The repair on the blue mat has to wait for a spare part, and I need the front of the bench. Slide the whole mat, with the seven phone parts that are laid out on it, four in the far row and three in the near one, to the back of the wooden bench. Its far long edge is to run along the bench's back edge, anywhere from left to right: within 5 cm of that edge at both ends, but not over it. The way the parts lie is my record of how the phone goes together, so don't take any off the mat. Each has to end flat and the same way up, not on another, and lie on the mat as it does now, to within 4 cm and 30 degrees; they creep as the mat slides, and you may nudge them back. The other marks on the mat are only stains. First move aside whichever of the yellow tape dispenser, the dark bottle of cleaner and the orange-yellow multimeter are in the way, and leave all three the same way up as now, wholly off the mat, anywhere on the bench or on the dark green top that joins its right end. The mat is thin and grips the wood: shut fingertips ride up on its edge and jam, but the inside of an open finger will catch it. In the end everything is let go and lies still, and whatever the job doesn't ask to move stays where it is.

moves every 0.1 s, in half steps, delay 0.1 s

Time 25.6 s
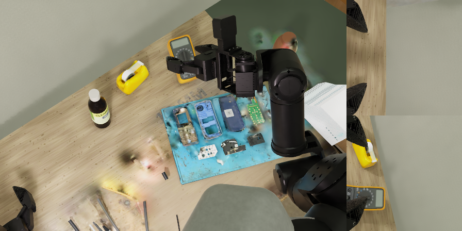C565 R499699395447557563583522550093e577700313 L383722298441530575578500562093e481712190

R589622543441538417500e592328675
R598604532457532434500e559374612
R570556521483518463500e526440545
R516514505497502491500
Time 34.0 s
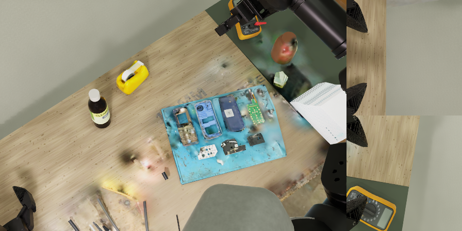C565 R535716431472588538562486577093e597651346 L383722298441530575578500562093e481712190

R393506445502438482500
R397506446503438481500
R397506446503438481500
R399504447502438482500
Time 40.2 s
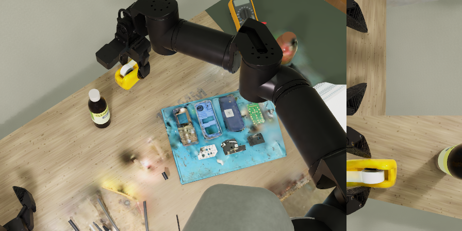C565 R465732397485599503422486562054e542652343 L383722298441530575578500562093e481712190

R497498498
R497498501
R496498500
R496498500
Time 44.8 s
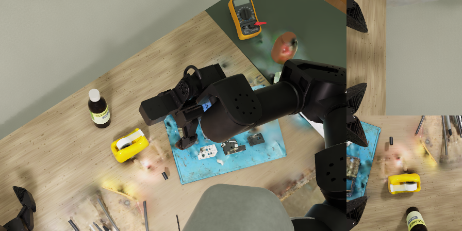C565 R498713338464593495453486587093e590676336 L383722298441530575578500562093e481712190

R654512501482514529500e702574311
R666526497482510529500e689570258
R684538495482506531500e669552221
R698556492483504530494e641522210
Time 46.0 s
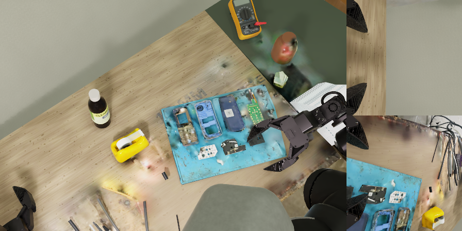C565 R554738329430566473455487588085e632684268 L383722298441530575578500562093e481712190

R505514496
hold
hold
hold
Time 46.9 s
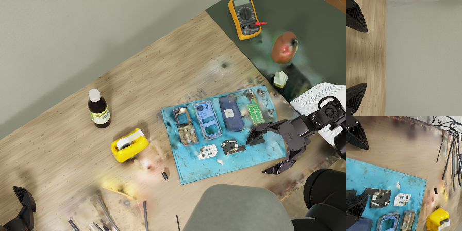C565 R555742328430566473454489588085e632683269 L383722298441530575578500562093e481712190

R499512502e506494509
R503514499
R500500500
R500500500500500500500
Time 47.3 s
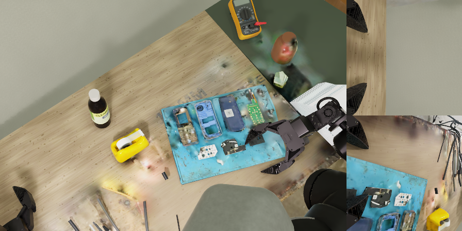C565 R554743328430566473455488588086e633683270 L383722298441530575578500562093e481712190

hold
hold
R500500507
R497500515
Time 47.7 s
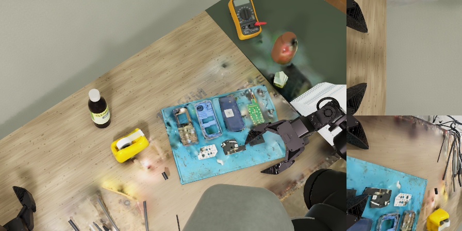C565 R554743329430566473454487588086e633683271 L383722298441530575578500562093e481712190

R493500526
R491500532
R484500540
R478500545
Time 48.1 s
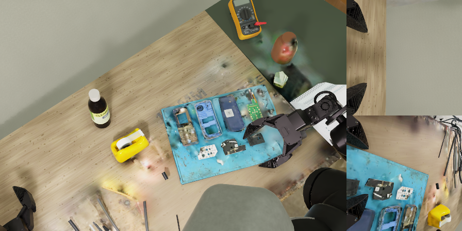C565 R552743334430566472453488588086e632684277 L383722298441530575578500562093e481712190

R473500554
R473502556
R472502558
R474502559
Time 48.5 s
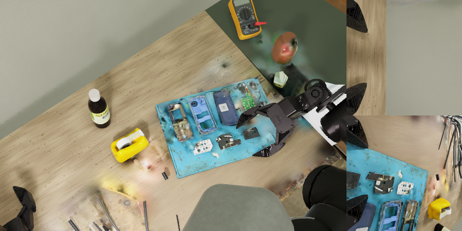C565 R549742340430565471453488587087e630686284 L383722298441530575578500562093e481712190

R500500500500500500500
R500500500500500500500
R509506482
R508502488
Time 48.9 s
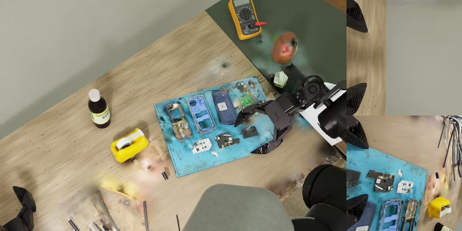C565 R548742342430565470452490587085e629686286 L383722298441530575578500562093e481712190

R504502493e502500494
hold
hold
R503492492500504500500
R503484488501506498500
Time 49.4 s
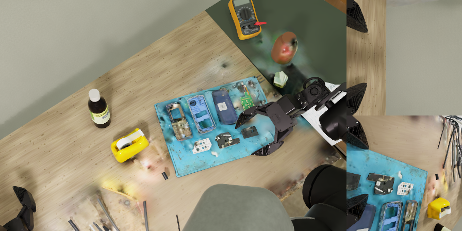C565 R548742340430565470453490588085e630686283 L383722298441530575578500562093e481712190

R501486487502516497500
R501492487504526498500
R503500485503522499500
R502506489503516499500
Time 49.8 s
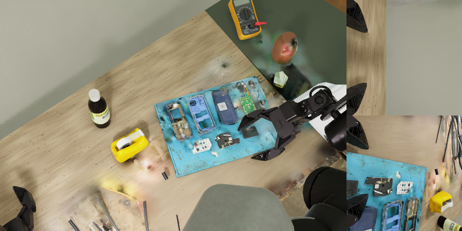C565 R549741338428566481466489593085e631685274 L383722298441530575578500562093e481712190

R500504496501508498500
hold
R499496502
hold
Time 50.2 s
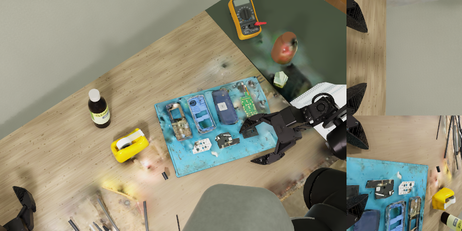C565 R549742337428567484469489595085e631685270 L383722298441530575578500562093e481712190

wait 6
R498502499
R498506499
R500508500
R500510500
R499510502
R497508501
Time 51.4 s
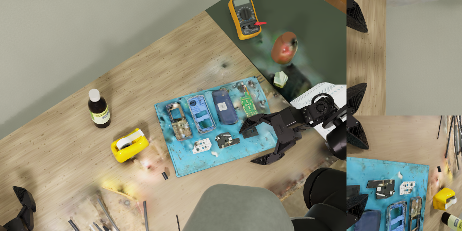C565 R549743337428567484469489594085e631685270 L383722298441530575578500562093e481712190

R497508501
R500510500
R500500500
R500500500500500500500
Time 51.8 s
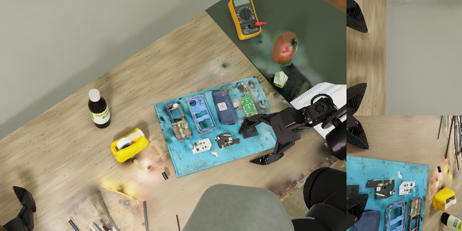C565 R548743337427567484469489594086e631685271 L383722298441530575578500562093e481712190

hold
hold
hold
hold
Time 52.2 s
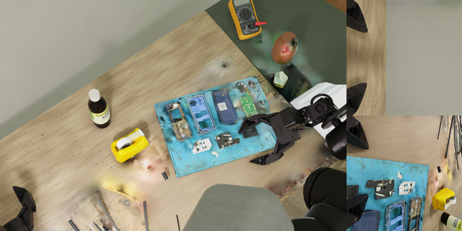C565 R548743337427567484469489594085e631686271 L383722298441530575578500562093e481712190

R497502508
R495502516
R494502517
R494502517
R492502516
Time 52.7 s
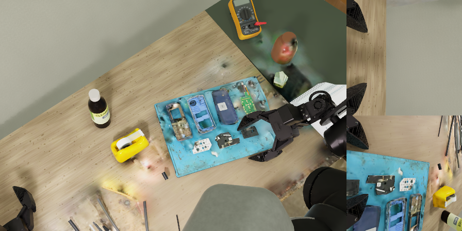C565 R547743340427567484468488594085e630686274 L383722298441530575578500562093e481712190

R491502518500498500500
R490502520
R490502520500498500500
R491502518
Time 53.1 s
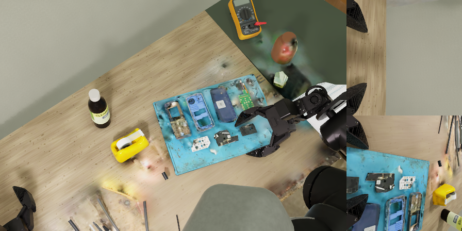C565 R546743343428567482467488594086e629687278 L383722298441530575578500562093e481712190

R490502520500498500500
R490502520
R490502520500496500500
R490502520
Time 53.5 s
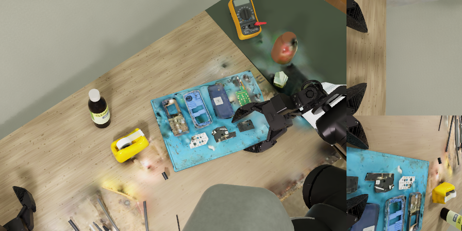C565 R544743347428566480464489593086e628688283 L383722298441530575578500562093e481712190

R489502521
R488502519500498500500
R490502520
R490502520501498498500
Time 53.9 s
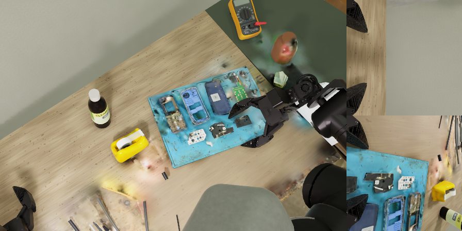C565 R542743350428566479463489592086e627689288 L383722298441530575578500562093e481712190

R490502520501496498500
R490502520
R490502520500498500500
R490502520
